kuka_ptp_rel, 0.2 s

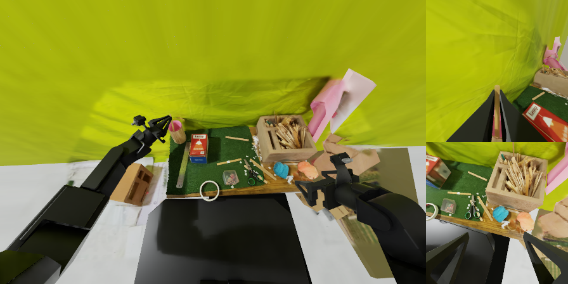R joints 35 24 -17 -131 -32 13 61, 332 -285 174, 59 18 -79, 29 -96 0, 99. L joints 8 -31 -17 76 25 -32 21, 584 212 170, 77 -63 10, -63 -77 0, 8. Torso joints 260. Base. Camera 220 27 605, 50 0 -87, 0 -100 0

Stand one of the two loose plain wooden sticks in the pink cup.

R: GRIP(99.1)
L: PTP_REL {A1 0.26, A2 0.27, A3 -0.40, A4 -1.46, A5 -0.75, A6 -0.17, A7 1.23}
L: GRIP(3.8)
